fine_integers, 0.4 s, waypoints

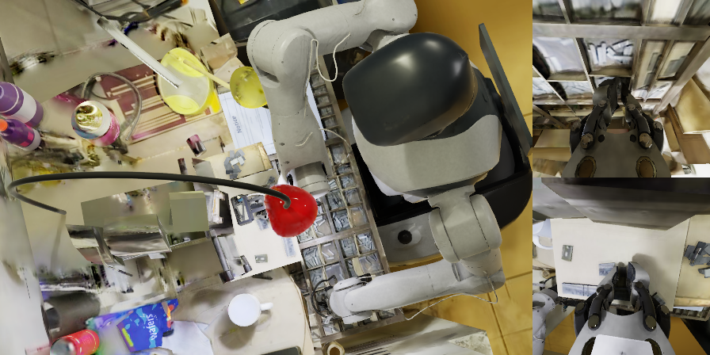R 380 42 136, 52 9 -85, -2 -99 -11, 15. L 272 329 -113, 17 0 -98, 0 100 0, 0. Camera 419 219 1805, -5 -15 -99, -95 32 0
37971,4194,13583,-29271,714,-8164,1497,27152,32942,-11310,14,29679,35,48

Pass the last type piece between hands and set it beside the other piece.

37180,4059,15181,-29112,-649,-8240,1408,26325,32210,-8076,218,28690,-121,0
